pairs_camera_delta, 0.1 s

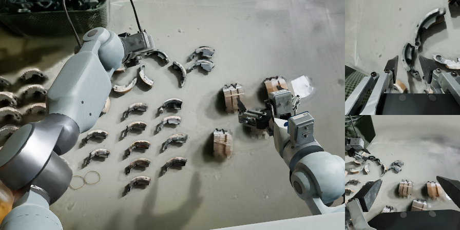R 202 -54 1027, -24 -58 78, 96 -28 9, 101. L -103 -191 1260, 19 -16 97, 28 95 10, 40. Camera 1194, 0 -27 -96

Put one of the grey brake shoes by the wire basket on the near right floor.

L: position x=-1 y=-2 z=+12 rotation rx=+0.0 ry=-0.1 rz=-0.4 grip=-8
